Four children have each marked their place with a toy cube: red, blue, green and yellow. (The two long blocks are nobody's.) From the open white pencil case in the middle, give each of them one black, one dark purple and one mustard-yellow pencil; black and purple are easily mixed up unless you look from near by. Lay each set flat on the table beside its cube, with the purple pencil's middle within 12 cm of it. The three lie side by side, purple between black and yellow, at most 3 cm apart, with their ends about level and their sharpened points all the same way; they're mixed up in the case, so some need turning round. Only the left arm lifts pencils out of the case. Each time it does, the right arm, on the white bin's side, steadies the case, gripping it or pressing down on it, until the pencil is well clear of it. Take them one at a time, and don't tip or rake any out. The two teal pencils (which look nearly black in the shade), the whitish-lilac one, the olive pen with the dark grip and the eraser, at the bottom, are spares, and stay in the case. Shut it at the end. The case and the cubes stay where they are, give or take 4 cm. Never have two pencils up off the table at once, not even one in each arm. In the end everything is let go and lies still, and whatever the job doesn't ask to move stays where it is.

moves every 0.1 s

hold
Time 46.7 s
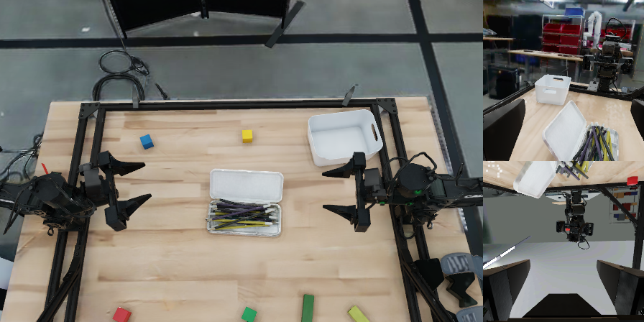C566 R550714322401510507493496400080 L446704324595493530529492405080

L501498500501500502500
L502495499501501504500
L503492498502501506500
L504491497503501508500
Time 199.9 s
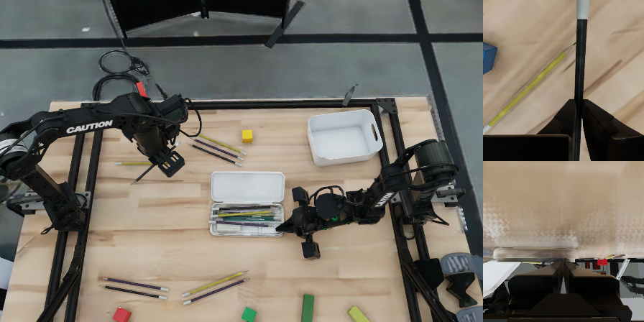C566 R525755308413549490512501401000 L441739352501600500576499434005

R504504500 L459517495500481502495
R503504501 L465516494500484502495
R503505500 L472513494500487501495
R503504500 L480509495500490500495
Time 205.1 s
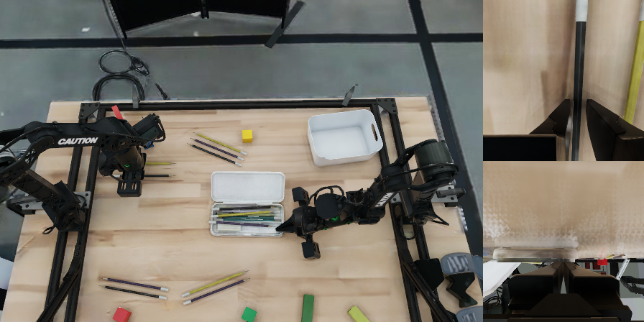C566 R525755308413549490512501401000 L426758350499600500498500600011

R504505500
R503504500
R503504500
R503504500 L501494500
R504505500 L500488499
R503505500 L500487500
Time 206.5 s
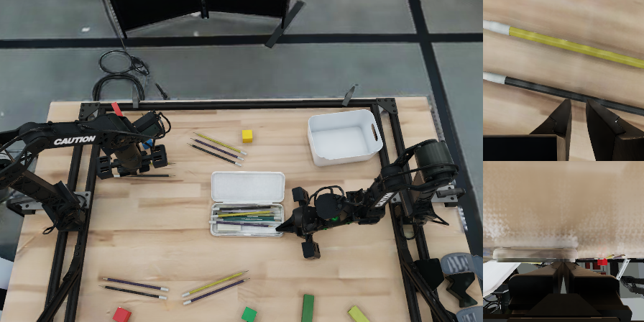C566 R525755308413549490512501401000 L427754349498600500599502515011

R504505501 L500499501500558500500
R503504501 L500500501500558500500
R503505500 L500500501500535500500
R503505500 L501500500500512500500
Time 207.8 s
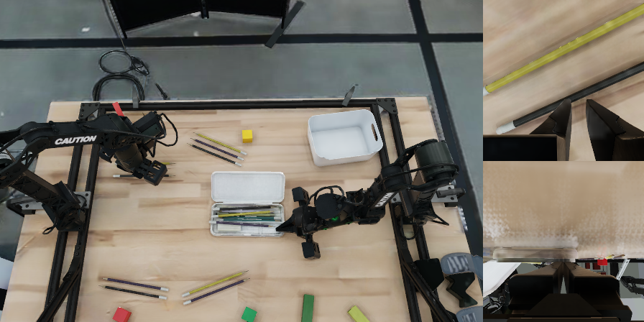C566 R525755308413549490512501401000 L427754349498600500589501455011

R503505500
R503505500
R503504500 L503498501500501499500
R503504501 L513494502501506499500
R503504501 L527488501501513498500
R504505500 L542483499502519497500
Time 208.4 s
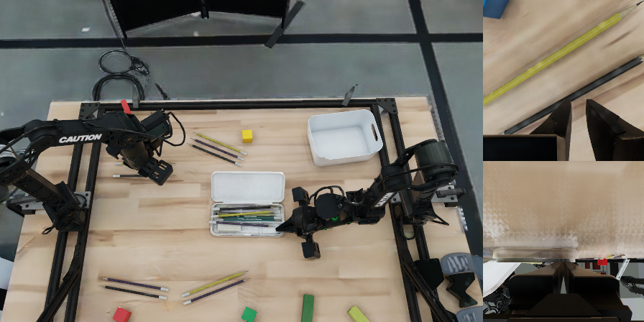C566 R525755308413549490512501401000 L434751350500600501583501445011

R503505499 L552479495502524496500
R503504500 L559476489503528495500
R503504500 L564474480503530495500
R503504500 L566474471503531495500
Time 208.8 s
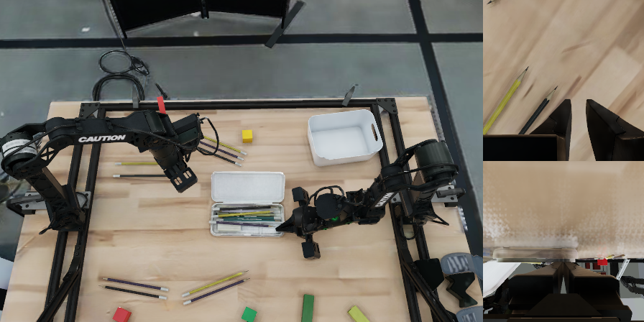C566 R525755308413549490512501401000 L459741345508600504556499417011

R504505501 L564474463503532494500
R504505500 L560475458502531494500
R503505500 L552477454502529495500
R503505500 L542481453502526496500
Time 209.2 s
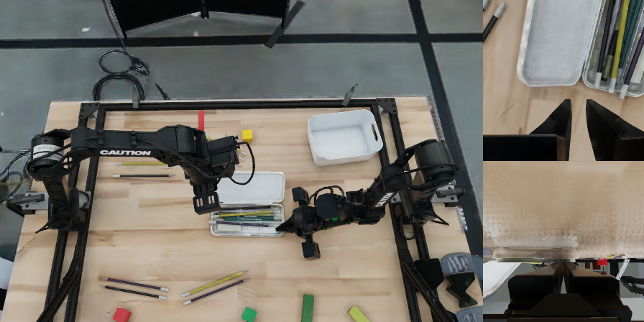C566 R525755308413549490512501401000 L482732329516599502516499401011

R503504500 L533484458502522496500
R503504500 L523487467501516497500
R504505500 L513493480500509498500
R503505500 L505498493500503499500
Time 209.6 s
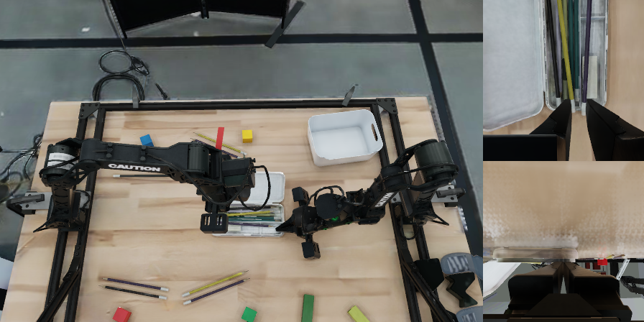C566 R525755308413549490512501401000 L490728318520598500497501400011

R503504500
R503504500
R504504501
R503504500
R503504500
R503504500
R503504500
R503505501
R503504500
R503504500
R503505500
R503504500
R504504501
R504505500
R503505500
R503504500 L502502500500500501500
R503504500 L508509500500499504500
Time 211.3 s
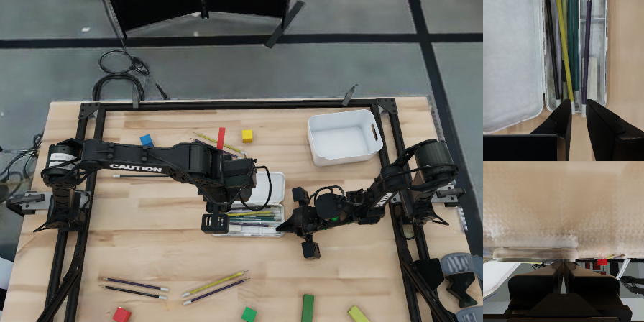C566 R525755308413549490512501401000 L491728318520598500497501400011

R504504500 L516519502500497508500
R503504501 L520528503500495510500
R503505500 L521535504500494511500
R503504501 L519539504500494512500
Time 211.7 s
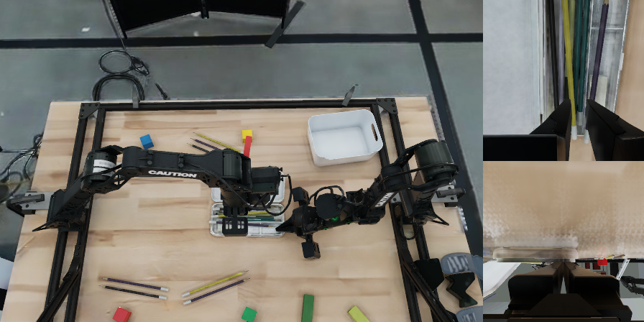C566 R525755308413549490512501401000 L499740319505600500503500400011

R504504500 L515538503500495511500
R504505500 L510531503500496508500
R503505500 L505521502501498505500
R502504501 L502508501
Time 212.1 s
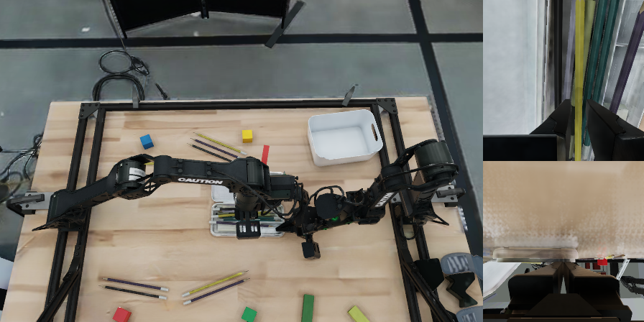C566 R525755308413549490512501401000 L503752320495600500508501400011

R504504501 L501502501
R503504501
R503505500
R503504500
R503504500
R504505501
R503504500
R503504501
R503504500
R503505500
R504504500
R503504501
R503505501
R503505500 L500506499500499501500
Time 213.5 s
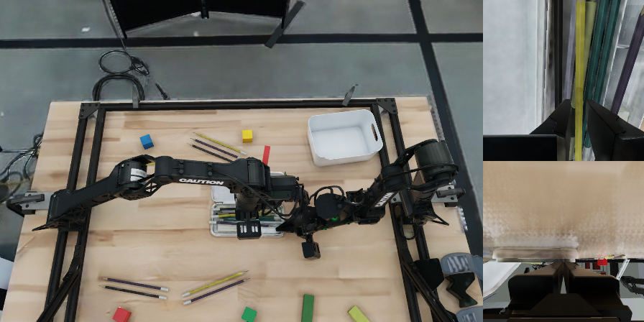C566 R525755308413549490512501401000 L503752320495600501508501400011

R503504499 L501512498500498500500
R503504500 L501509499
R504505501 L501504499
R503504501 L501501500
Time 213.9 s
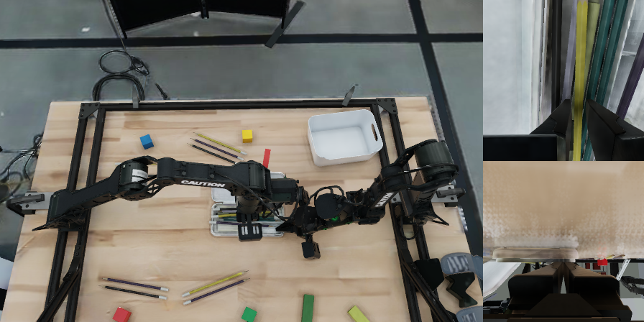C566 R525755308413549490512501401000 L503755320495600501510501400011

R503504501 L500502500
R503504499 L500501500500500500489
R503504500 L501500499500500500489
R503505501 L500499500500500500495
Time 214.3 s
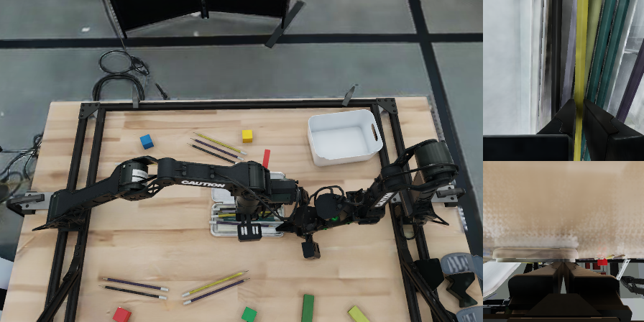C566 R525755308413549490512501401000 L503756320494600501510501400006

R503504500 L500499499500501500495
R503504500 L500500499500500500495
R504505500 L501494500
R503504500 L500488500
R504504501 L501485500
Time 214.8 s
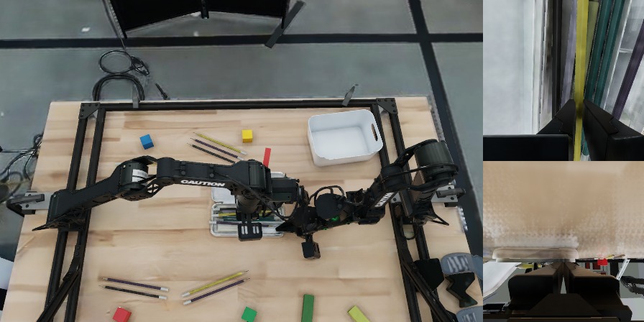C566 R525755308413549490512501401000 L503753320494600501510501400006

R504504501 L500486496500500498495
R503504500 L500487493
R503504500 L500488491500500497495
R503504500 L500488490500500497495
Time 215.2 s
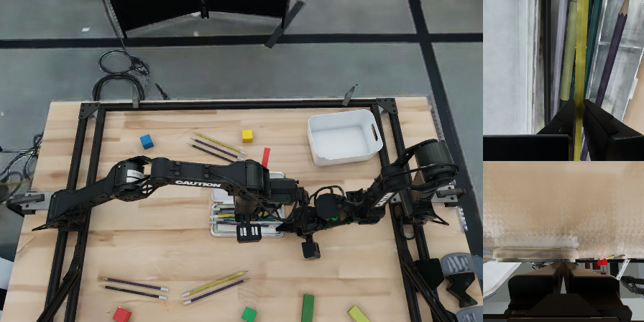C566 R525755308413549490512501401000 L503748317497600501510501400006

R503505501 L498488490500500497495
R503504501 L499490492
R504504500 L499490491500500498495
R503505499 L500489491500500497495
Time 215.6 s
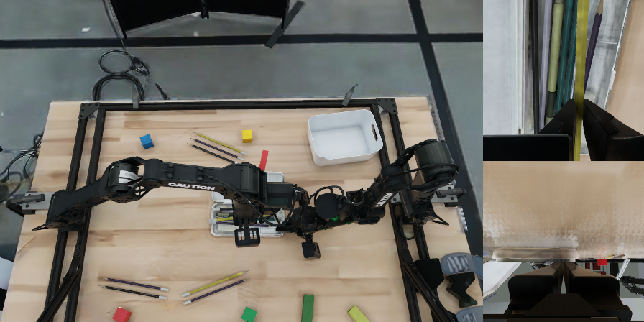C566 R525755308413549490512501401000 L502745314500600501510501400006

R503505500 L499487490500500497495
R503504501 L500488491500500497495
R503504501 L499488491500500497495
R503504500 L499489492501500497495
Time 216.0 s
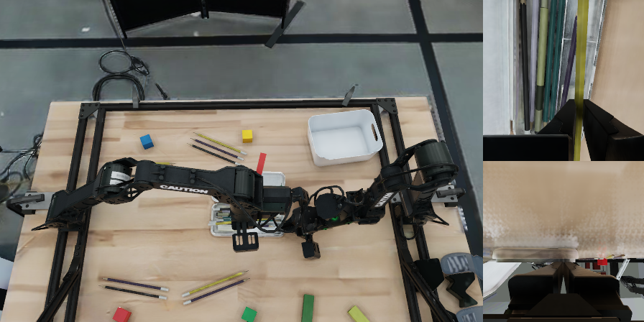C566 R525755308413549490512501401000 L502739310504600501509501400006

R504505499 L499490492501500497495
R503504500 L499489491
R503505501 L499488490500500497495
R503504500 L500487490500500496495
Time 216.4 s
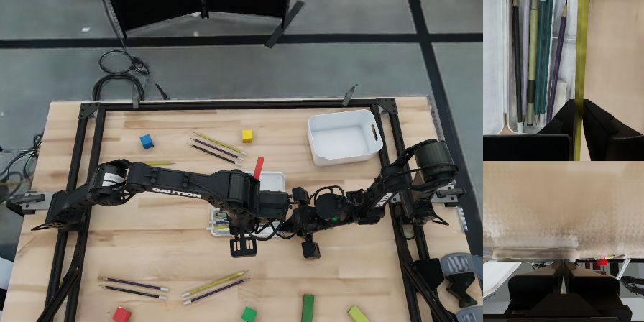C566 R525755308413549490512501401000 L502736306507600502509501400006

R503503500 L499488490500500497495
R504504500 L499489492500500498495
R503505501 L500493496
R503505500 L501498499
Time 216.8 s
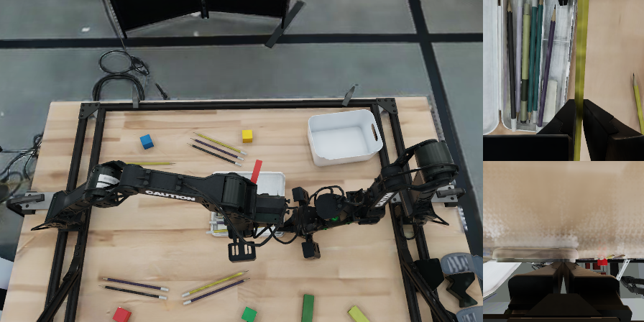C566 R525755308413549490512501401000 L502732303510599502509501400006

R503504500
R503504500
R503504501
R504505500
R503505500 L501498500
R503504501
R503504500
R503504500
R504505500
R503504501
R503504500
R503505500
R503504500 L498501498
R503504500 L493499492500504500495
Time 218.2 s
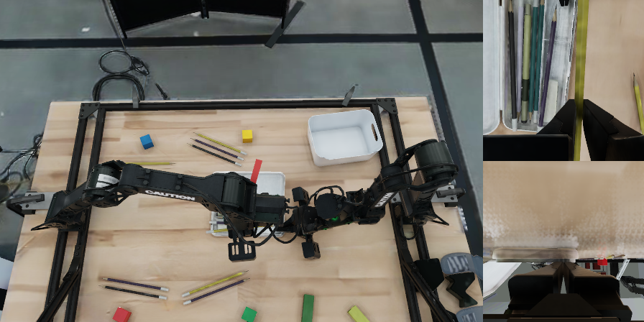C566 R525755308413549490512501401000 L501732303510599502509501400006

R503504500 L486500485501510501495
R503504501 L479500478501515501495
R504505501 L471501473501519502495
R503504500 L464502470501522502495
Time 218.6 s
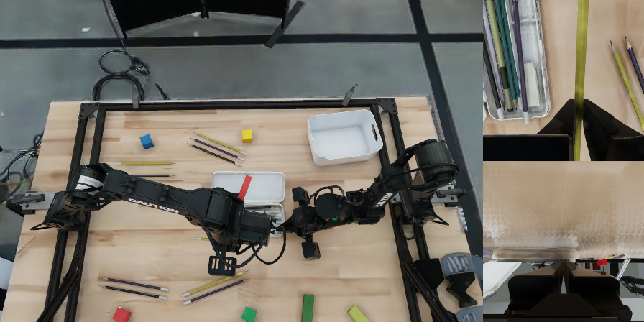C566 R525755308413549490512501401000 L492732294509600501487503401006

R503504500 L458504470502525502495
R503505500 L452506471502528502495
R504505500 L447507473502529502495
R504505500 L443509477501530503495
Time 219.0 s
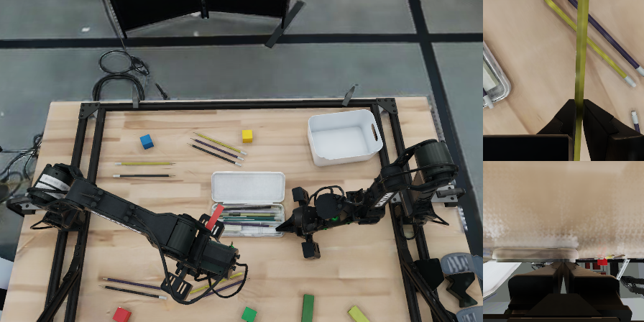C566 R525755308413549490512501401000 L473734282506600501450503413006

R503504501 L441512482501530503495
R503504501 L441514488502530503495
R503504499 L443515493502528502495
R503505499 L447515498501526502495
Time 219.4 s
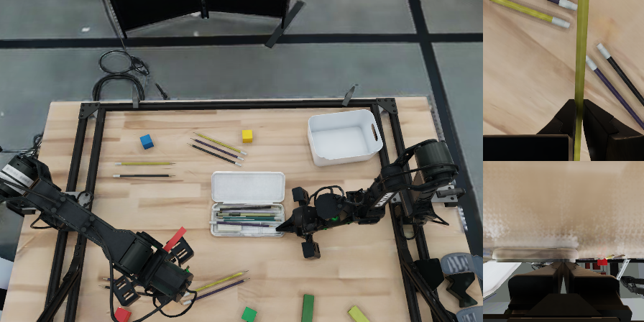C566 R525755308413549490512501401000 L450739276502600501420502440006

R504505500 L452515502501524502495
R504504501 L458514504501521502495
R503504500 L466512504501517501495
R503504500 L475510504500513501495
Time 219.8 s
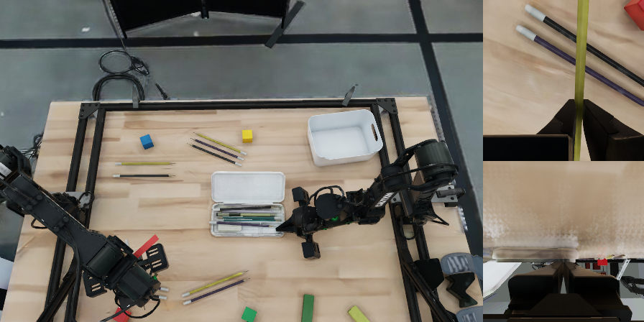C566 R525755308413549490512501401000 L434744277500600502407501464006

R503504500 L486506503500508501495
R503504500 L495503502500503501495
R503504501
R503505500
